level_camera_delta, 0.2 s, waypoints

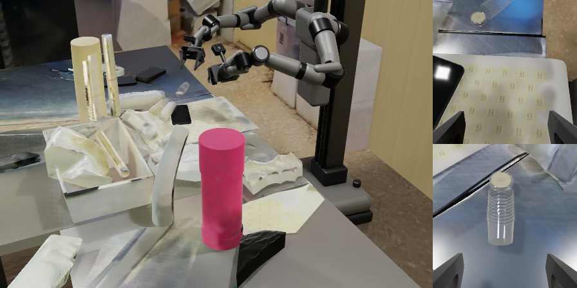R -124 887 2248, -24 59 -77, -96 -1 29, 60. L 0 814 1941, -38 61 69, 88 0 48, 60. Base. Camera 972, 0 50 87, 100 0 0

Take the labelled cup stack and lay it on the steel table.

R502501500500500499501 L500500500500500500502 B500500500
